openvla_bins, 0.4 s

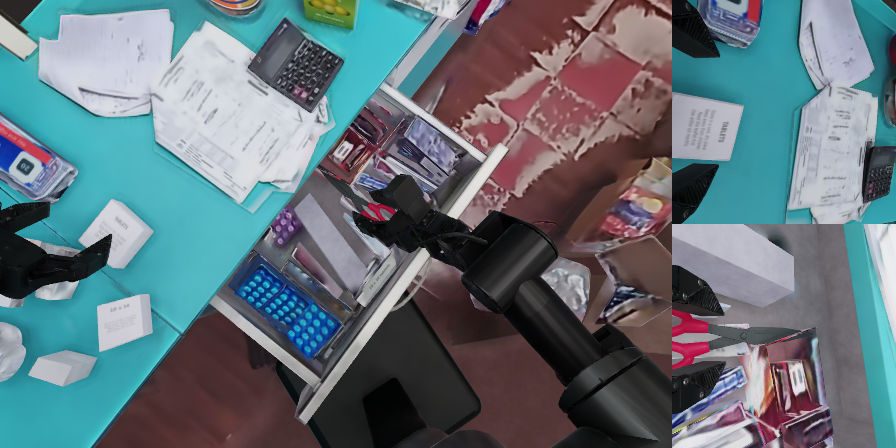R 62 -35 883, -53 -28 80, 66 -72 19, 48. L -389 -4 672, 23 -40 89, 89 45 -3, 103. Camera 753, 1 -13 -99

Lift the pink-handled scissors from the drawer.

128 128 128 128 128 128 117 142 138 127 120 133 158 254
